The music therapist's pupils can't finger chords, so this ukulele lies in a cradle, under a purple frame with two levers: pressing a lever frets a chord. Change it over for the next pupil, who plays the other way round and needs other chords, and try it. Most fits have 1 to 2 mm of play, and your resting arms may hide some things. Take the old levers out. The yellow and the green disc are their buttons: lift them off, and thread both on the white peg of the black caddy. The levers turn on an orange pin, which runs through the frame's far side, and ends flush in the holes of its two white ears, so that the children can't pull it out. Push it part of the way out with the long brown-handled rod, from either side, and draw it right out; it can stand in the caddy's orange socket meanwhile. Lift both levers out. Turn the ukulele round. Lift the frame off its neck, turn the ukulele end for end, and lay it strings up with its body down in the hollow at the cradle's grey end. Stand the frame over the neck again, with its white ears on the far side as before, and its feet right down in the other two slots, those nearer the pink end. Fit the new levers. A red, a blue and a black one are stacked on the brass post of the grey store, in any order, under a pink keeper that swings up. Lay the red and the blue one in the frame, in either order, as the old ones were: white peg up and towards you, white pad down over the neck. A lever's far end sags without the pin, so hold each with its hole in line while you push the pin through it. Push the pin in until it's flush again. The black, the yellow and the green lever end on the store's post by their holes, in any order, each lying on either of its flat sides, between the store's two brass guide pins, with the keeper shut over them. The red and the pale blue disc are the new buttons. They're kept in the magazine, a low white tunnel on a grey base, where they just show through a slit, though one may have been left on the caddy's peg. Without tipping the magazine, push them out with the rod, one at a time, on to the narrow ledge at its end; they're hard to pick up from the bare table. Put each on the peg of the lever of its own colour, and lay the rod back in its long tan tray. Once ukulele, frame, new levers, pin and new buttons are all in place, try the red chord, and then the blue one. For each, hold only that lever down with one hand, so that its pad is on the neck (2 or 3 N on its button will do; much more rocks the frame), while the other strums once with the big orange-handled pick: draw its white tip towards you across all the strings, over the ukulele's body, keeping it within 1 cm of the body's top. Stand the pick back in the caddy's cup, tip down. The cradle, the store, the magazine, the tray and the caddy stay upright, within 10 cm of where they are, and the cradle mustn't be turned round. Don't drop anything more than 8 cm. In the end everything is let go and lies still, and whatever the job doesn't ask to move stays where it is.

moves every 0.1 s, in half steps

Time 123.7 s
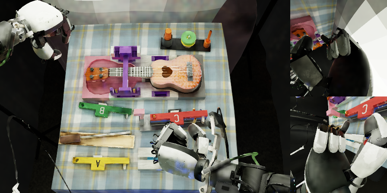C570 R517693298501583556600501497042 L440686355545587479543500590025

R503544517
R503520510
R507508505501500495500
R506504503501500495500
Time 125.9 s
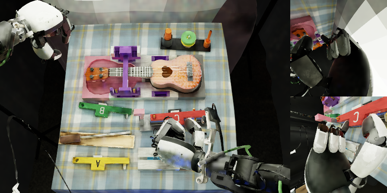C570 R517702304501581558600500498035 L440686355545587479543500590025

R500502500498500501469
hold
hold
hold
R500484500
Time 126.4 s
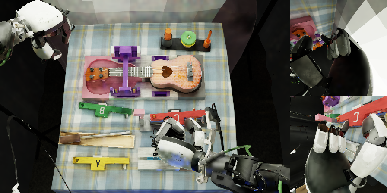C570 R517702304501582558600500498035 L440686355545587479543500590025

R500468500
R502458499
R501448502
R502452508498508504490
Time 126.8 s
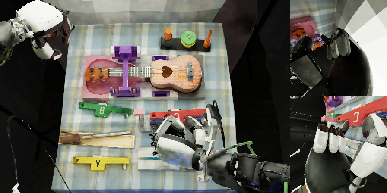C570 R517696304501583555600500497035 L440686355545587479543500590025

R504458514492516510490
R503468524479530524490
R503472533470540532490
R503474537466546536490
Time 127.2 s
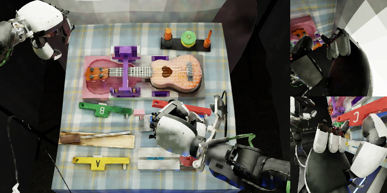C570 R517691307499591542597512478035 L440686355545587479543500590025

R502474538466548536490
R501476541466548536490
R495476542464546537490
R486476543462542538490
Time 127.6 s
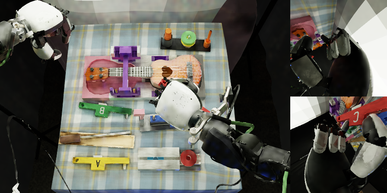C570 R518687316483597517575524438035 L440686355545587479543500590025

R480478544462542541490
R458482550458536543490
R437484555456528544490
R406486562458520548490
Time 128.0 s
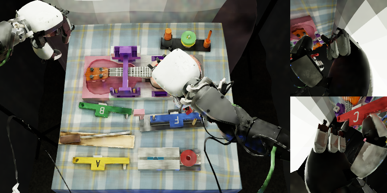C570 R511684325457590495550519416035 L440686355545587479543500590025

R387492564457514549490
R383492557460524542490
R386488551461536537490
R396486540463548528490
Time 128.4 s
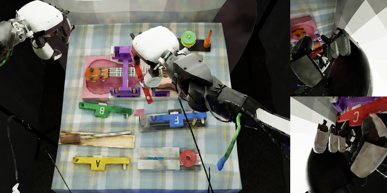C570 R491683336431570484526504404035 L440686355545587479543500590025

R399486529463552524490
R421496523472542516490
R439506519481530511490
R468514512491516505490
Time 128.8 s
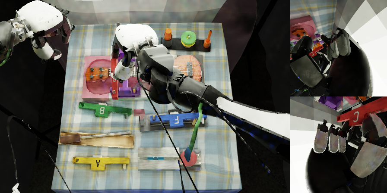C570 R477682339420559491502488401035 L440686355545587479543500590025

R488514507497506499490
R500512504
R503512505
R503512505
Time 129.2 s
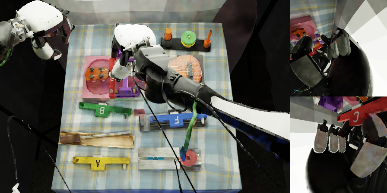C570 R477684340420559493499487401035 L440686355545587479543500590025

R503510505
R499506503
hold
hold
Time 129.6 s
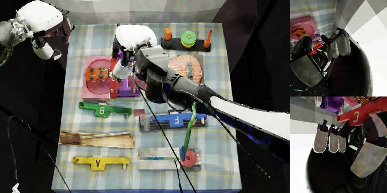C570 R477685341420559493499487401035 L440686355545587479543500590025

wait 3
R503502501499500503490
R505504501500500504490
R508510502
R506514503
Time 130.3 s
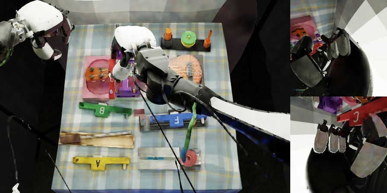C570 R476686341418557492500487401035 L440686355545587479543500590025

R506514506
R503514505
R503514505
R502514503
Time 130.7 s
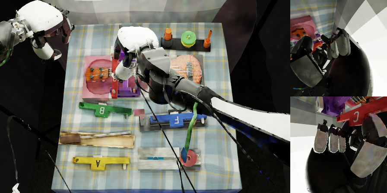C570 R478689342418558493499488401035 L440686355545587479543500590025

R501508502
hold
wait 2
R501502502
R500504500
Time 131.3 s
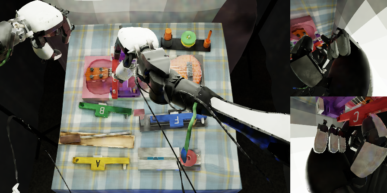C570 R478690342418558493499488401035 L440686355545587479543500590025

R501506502
R501506502
R499510503
R499516503
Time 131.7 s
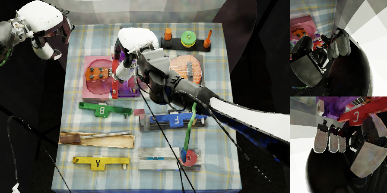C570 R478691343418557493499488401035 L440686355545587479543500590025

R499518503
R501518502
R499514503
R501510502
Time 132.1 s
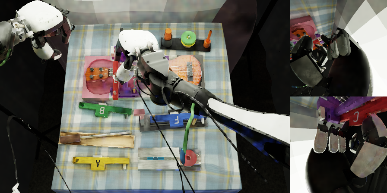C570 R478694343418558493499487401035 L440686355545587479543500590025

R501504502
hold
hold
hold
R500500500500500500517
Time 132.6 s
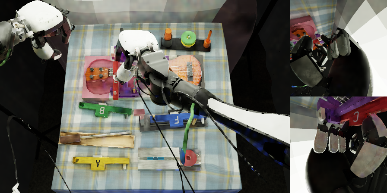C570 R478694343418558493499487401035 L440686355545587479543500590025

R500500500500500500517
R501498502500500500515
R500498500500500500510
R504494500500500500507
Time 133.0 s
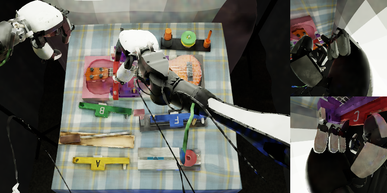C570 R478694343419558493499487401042 L440686355545587479543500590025

R507490500500500500506
R526472496505496497505
R541452495510492494505
R557456478528478484500
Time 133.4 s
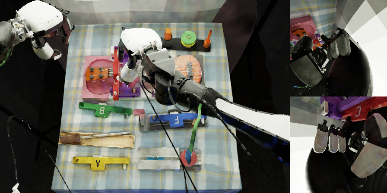C570 R482689342421561492504494400043 L440686355545587479543500590025

R564472463543468475500
R564486446547460470500
R564494439546458468500
R567494440547458465500
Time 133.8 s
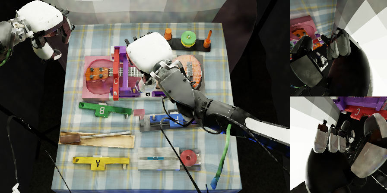C570 R492685334437578498533523408043 L440686355545587479543500590025

R570498438546460464500
R570504433544462460500
R569508432545462458500
R568510430543462459500
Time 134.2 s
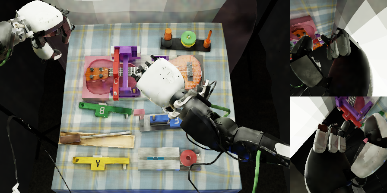C570 R504686322459591511564537432043 L440686355545587479543500590025

R569514427542464457500
R562516431543466454500
R550518436541464455500
R533522441539462456500
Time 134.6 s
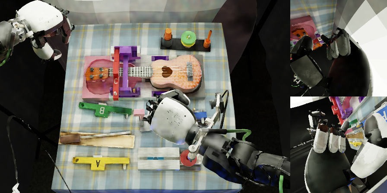C570 R513690309482593532588529463043 L440686355545587479543500590025

R524526446538462454500
R514530448536462455500
R507530449535462456500
R505538469523472468500
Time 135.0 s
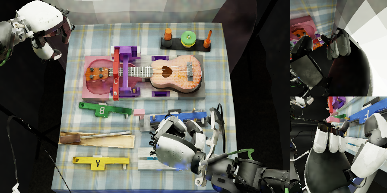C570 R516695301499584554599507492043 L440686355545587479543500590025

R503542489514482480500
R501528502507492491500
R498514501
R497502499
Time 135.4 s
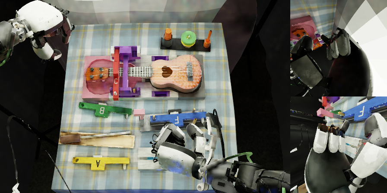C570 R517700300501582557600500498043 L440686355545587479543500590025

hold
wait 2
R500512507
R500524516
R500530521
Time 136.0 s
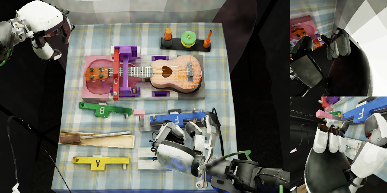C570 R517702302501582558600501498043 L440686355545587479543500590025

R501530518
R500520512
R500512507
R499506503500500500460
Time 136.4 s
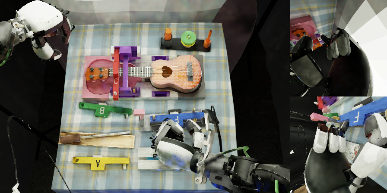C570 R517705304501582558600500498039 L440686355545587479543500590025

R500504500500500500460
R500502500500500500469
R500502500500500500469
R500502500500500500469
hold
R500484500
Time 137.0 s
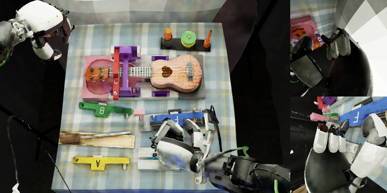C570 R517705304501581558600501498035 L440686355545587479543500590025

R500464500
R502454499
R501444502
R503446501
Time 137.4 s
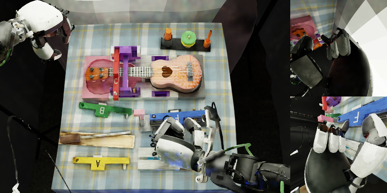C570 R517699304501583556600500498035 L440686355545587479543500590025

R503446501
R506452510499518514490
R509458520495534531490
R510464524489548544490
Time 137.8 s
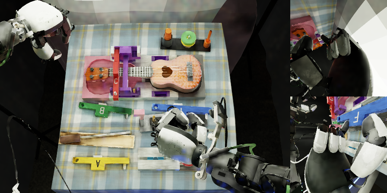C570 R518691307499584554597513482035 L440686355545587479543500590025

R506464526487552549490
R497466530481554555490
R484466532480550556490
R467468543472544556490
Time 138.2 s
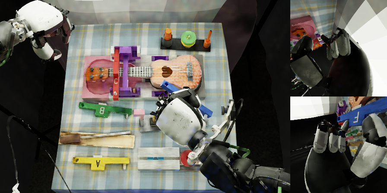C570 R519685313487589543574538444035 L440686355545587479543500590025

R454472548465538555490
R444472554462534555490
R442474559460532554490
R439478559457530553490
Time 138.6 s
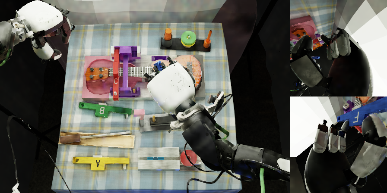C570 R510681323462589523541539418035 L440686355545587479543500590025

R439482559457530553490
R440488556453530551490
R439492554449528548490
R438496553446526546490
